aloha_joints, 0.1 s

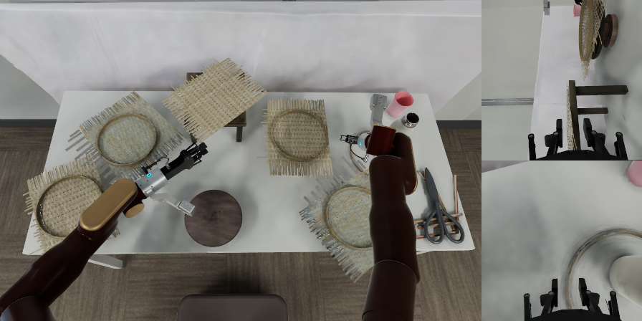R joints 61 28 -34 -34 56 56 -13, 652 -427 44, 47 -12 -87, -23 -97 0, 29. L joints -41 44 62 -76 39 -22 19, 557 85 147, 63 -77 0, 0 0 -100, 29. Camera 150 -7 994, 40 -2 -91, 1 -100 3
[-0.721, 0.776, 1.090, -1.328, 0.675, -0.383, 0.339, 0.44, 1.063, 0.495, -0.596, -0.599, 0.974, 0.985, -0.234, 0.44]

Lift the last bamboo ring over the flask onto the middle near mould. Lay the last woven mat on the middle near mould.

[-0.727, 0.773, 1.086, -1.306, 0.678, -0.386, 0.350, 0.46, 1.063, 0.495, -0.597, -0.599, 0.976, 0.985, -0.235, 0.45]
